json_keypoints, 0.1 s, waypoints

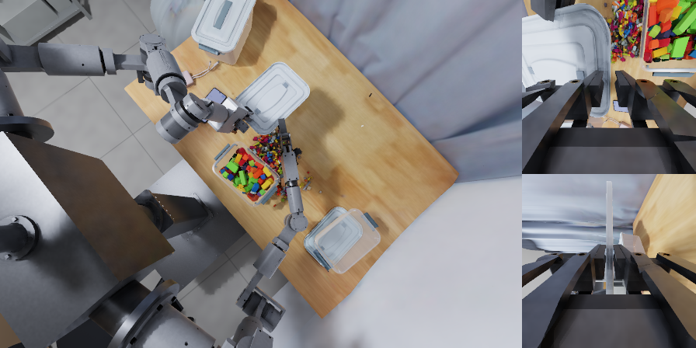R 509 -54 270, 53 85 1, 1 0 -100, 11. L 418 33 283, 34 2 -94, -94 -5 -34, 17. Camera 263 -215 1100, 9 9 -99, 75 -66 1
{"right": {"points": [445.9, -155.8, 268.9, 509.2, -53.9, 285.2, 509.6, -54.0, 254.3]}, "left": {"points": [377.2, 31.1, 395.6, 400.9, 32.2, 276.6, 435.2, 33.9, 289.0]}}

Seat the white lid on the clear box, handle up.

{"right": {"points": [446.0, -156.0, 270.8, 509.5, -54.1, 280.5, 509.6, -54.2, 260.5]}, "left": {"points": [370.8, 33.7, 414.4, 394.1, 35.2, 295.1, 429.3, 37.0, 308.0]}}
